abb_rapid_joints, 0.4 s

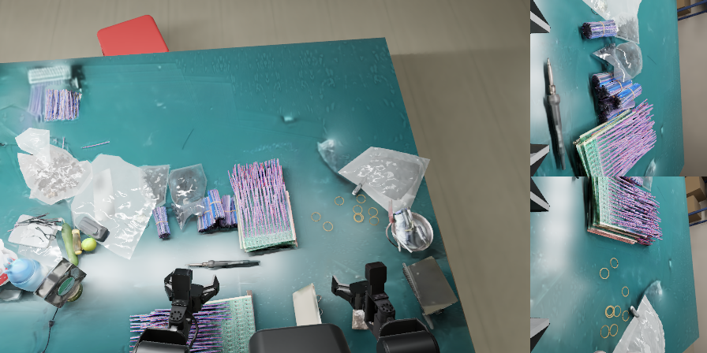R joints 34 -8 -4 -141 -14 53 4, 334 -213 146, 75 18 -63, 15 -98 -11, 104. L joints 32 14 2 -136 12 45 0, 360 226 142, 81 -12 -58, -15 -99 1, 107. Camera 34 56 1385, 45 -3 -89, -6 -100 1
T_ROB_R: MoveAbsJ [33.7,-8.2,-4.3,-141.5,-13.8,53.3,4.1], vmax, fine, tool0;
T_ROB_R: g_MoveTo 104.1;
T_ROB_L: MoveAbsJ [31.7,14.1,1.7,-136.3,12.2,44.6,0.5], vmax, fine, tool0;
T_ROB_L: g_MoveTo 106.6;

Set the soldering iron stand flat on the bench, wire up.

T_ROB_R: MoveAbsJ [46.1,-6.8,-5.4,-150.6,-25.6,57.8,0.3], vmax, fine, tool0;
T_ROB_R: g_MoveTo 46.4;
